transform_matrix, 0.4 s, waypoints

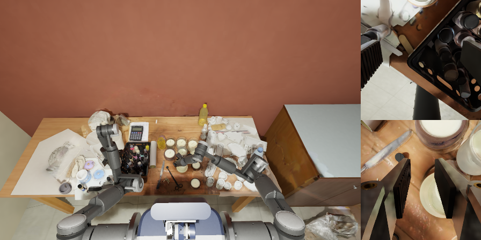R 478 21 124, 36 35 -87, 66 -75 -3, 25. L 450 410 172, -7 0 -100, 65 -76 -5, 74. Camera -68 1 1277, 62 -1 -79, -2 -100 0
right matrix: 0.661 0.659 0.360 0.478 0.560 -0.752 0.349 0.021 0.500 -0.029 -0.866 0.124; gripper: 0.025
left matrix: 0.757 0.649 -0.074 0.450 0.651 -0.759 -0.003 0.410 -0.058 -0.046 -0.997 0.172; gripper: 0.074

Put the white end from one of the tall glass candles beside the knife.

right matrix: 0.714 0.642 0.279 0.603 0.571 -0.765 0.298 -0.089 0.405 -0.053 -0.913 0.150; gripper: 0.026
left matrix: 0.757 0.650 -0.072 0.452 0.652 -0.759 -0.001 0.411 -0.056 -0.046 -0.997 0.173
